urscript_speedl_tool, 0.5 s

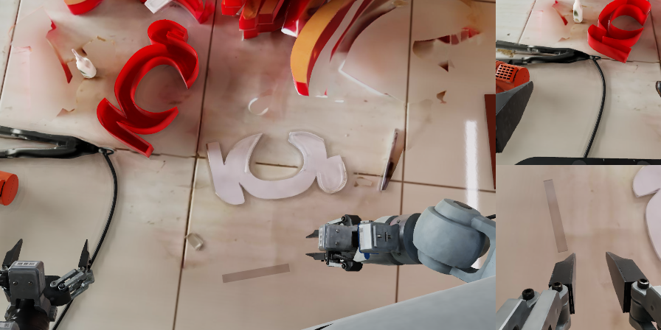R 112 1103 101, -57 82 4, 2 -3 100, 28. L -304 973 98, 0 58 81, 100 1 -1, 101. Camera 1202, 0 98 22, 100 0 0

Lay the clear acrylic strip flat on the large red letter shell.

speedl(in_tool([0.026, -0.036, 0.049, 0.14, -0.05, -0.17]), a=5) # right
rq_move(185) # right
speedl(in_tool([0.000, 0.000, 0.000, 0.00, 0.00, 0.00]), a=5) # left
rq_move(0) # left
